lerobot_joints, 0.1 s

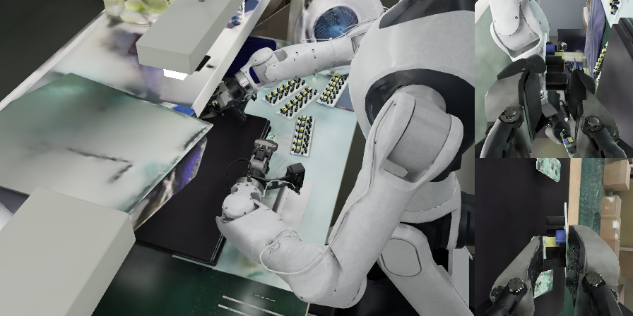R joints -55 -54 46 -87 -123 -22 -5, 547 -86 138, 65 65 -40, 49 4 87, 17. L joints 63 -51 -35 -86 140 24 50, 309 4 162, 0 -100 1, 0 -1 -100, 16. Camera 90 878 1044, 23 -66 -72, -94 -33 0
{"right_j1.pos": -55.0, "right_j2.pos": -53.8, "right_j3.pos": 45.7, "right_j4.pos": -86.8, "right_j5.pos": -123.0, "right_j6.pos": -21.8, "right_j7.pos": -5.4, "right_grip.pos": 14, "left_j1.pos": 63.5, "left_j2.pos": -51.2, "left_j3.pos": -35.0, "left_j4.pos": -86.3, "left_j5.pos": 139.8, "left_j6.pos": 23.8, "left_j7.pos": 50.0, "left_grip.pos": 13}

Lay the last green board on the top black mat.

{"right_j1.pos": -53.7, "right_j2.pos": -58.8, "right_j3.pos": 45.7, "right_j4.pos": -85.9, "right_j5.pos": -124.0, "right_j6.pos": -25.0, "right_j7.pos": 6.3, "right_grip.pos": 0, "left_j1.pos": 63.5, "left_j2.pos": -51.2, "left_j3.pos": -35.0, "left_j4.pos": -86.3, "left_j5.pos": 139.8, "left_j6.pos": 23.8, "left_j7.pos": 50.0, "left_grip.pos": 0}
